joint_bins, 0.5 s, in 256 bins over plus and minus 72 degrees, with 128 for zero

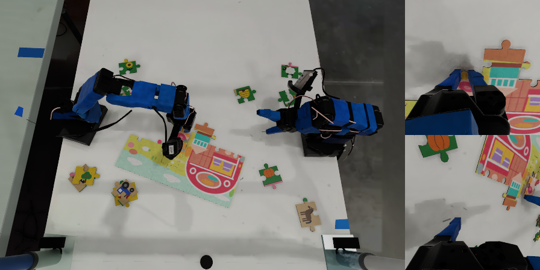R joints 2 -101 88 68 5, -4 -168 58, -2 58 -82, -7 81 58, 114. L joints -12 44 -31 77 -10, -6 38 20, 0 0 -100, -24 -97 0, 9. Camera -262 -18 636, 37 2 -93, 8 -100 1

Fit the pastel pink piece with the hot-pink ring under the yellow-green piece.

128 128 128 128 128 255 128 128 130 125 125 17
